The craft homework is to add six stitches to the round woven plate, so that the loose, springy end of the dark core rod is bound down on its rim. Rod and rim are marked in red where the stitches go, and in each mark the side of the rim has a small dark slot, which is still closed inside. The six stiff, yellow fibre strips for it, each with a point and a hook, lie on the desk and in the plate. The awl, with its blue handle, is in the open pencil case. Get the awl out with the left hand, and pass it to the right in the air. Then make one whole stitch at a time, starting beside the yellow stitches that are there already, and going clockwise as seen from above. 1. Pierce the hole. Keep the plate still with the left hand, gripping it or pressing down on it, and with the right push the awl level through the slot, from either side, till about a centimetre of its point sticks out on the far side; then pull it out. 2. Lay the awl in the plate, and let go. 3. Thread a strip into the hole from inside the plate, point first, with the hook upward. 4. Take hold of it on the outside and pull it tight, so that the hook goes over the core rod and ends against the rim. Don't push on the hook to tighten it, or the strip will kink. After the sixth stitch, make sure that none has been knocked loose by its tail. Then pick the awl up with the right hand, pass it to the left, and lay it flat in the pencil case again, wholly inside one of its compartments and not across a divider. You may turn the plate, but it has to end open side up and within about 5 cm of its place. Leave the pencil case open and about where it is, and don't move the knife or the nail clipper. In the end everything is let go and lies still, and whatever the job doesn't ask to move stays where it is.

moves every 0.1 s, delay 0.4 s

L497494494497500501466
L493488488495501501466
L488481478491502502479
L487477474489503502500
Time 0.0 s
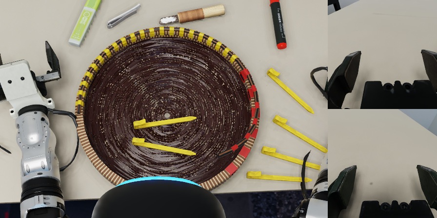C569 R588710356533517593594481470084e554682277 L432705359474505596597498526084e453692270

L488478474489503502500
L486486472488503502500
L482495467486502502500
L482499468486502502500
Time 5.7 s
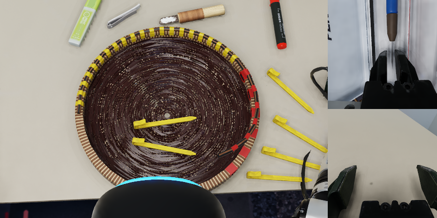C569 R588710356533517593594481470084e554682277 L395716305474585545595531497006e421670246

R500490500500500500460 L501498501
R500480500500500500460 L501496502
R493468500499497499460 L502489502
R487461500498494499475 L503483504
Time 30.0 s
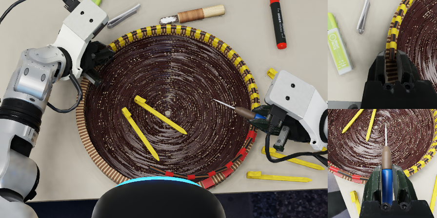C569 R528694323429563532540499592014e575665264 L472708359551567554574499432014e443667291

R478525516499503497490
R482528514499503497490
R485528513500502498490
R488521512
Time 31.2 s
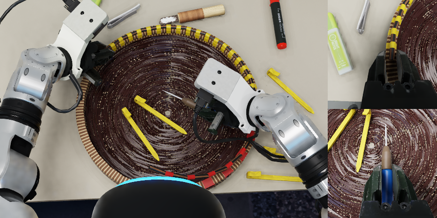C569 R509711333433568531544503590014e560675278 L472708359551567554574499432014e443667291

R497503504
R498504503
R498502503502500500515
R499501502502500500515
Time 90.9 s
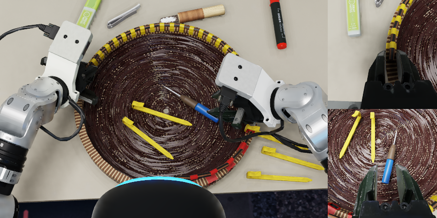C569 R514702331428566523532503595025e566668278 L463708351530567568591501459015e435675279

R500498505 L502499491500496498490
R500496505 L502499490500495498490
R499495505 L503499491500496498490
R499496505 L503499491500496498490
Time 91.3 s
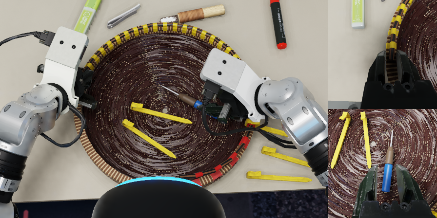C569 R511706334431568524536503593025e562670281 L462708349525567570593501465015e434677277

R499497503 L503499490500496498490
R500498502 L503499492499496498490
R500498501 L505499494
R499498501 L506499497
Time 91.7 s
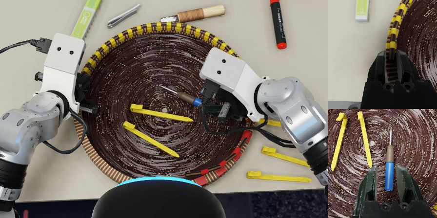C569 R511706334432569525536503593025e562670282 L460708346520567572596502472015e435679275

L505499498
L506499498500502498490
L506499498500502498490
L506499498500502498490
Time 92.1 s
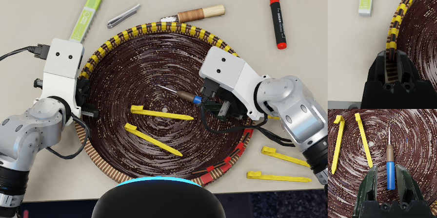C569 R511705335432569525537502593025e562670282 L460708344516567572597502477015e436681273

L505499499
L504500499
L504500499
L504500500
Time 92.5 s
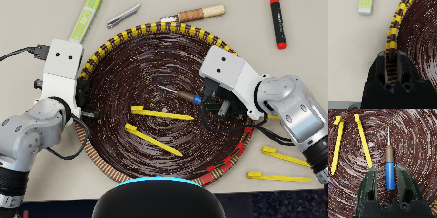C569 R511705335432569526537502593025e562670282 L460708344516567572597502477015e436681273

L503500500
L502500500
hold
hold
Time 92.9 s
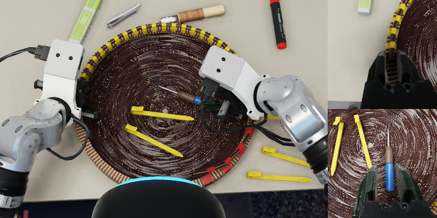C569 R511705335432569526537502593025e562670282 L460708344516567572597501477015e436681273

hold
hold
R499505502
R498511504
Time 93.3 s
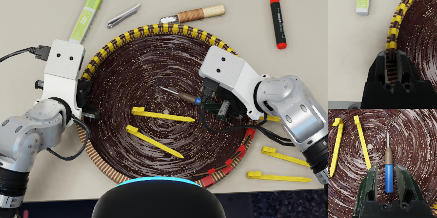C569 R511705335432569526537502593025e562670282 L461708344517567572597501476014e436681273

R495520507
R493527508
R492525508
R492520507
R494513505
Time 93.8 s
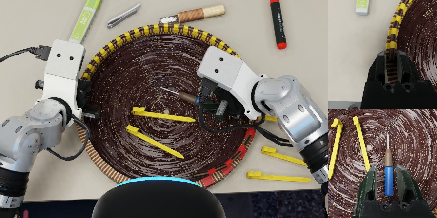C569 R510707336431568526536502593025e560671282 L461708344518567572597501476014e436681273

R495510503
R499506501500499499475
R500504500500499499475
R501502499500499499487
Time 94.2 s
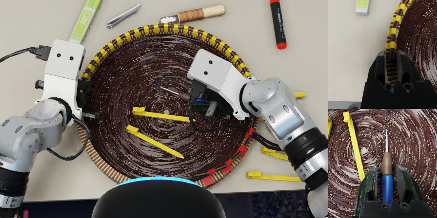C569 R506714338431568526537502593025e556674284 L461708344518567572597500476014e436681273

R501502499500500499488
R500502499500500500488
R500502499
R503493497
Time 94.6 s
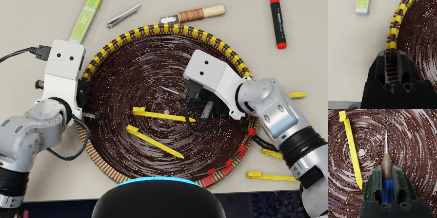C569 R505715339432568526537501593013e554674285 L461708344518567572597500476014e436681273

R507484495
R514465490
R518451486
R523446482500499502490
R523447479499498503490
R527462478500498506490
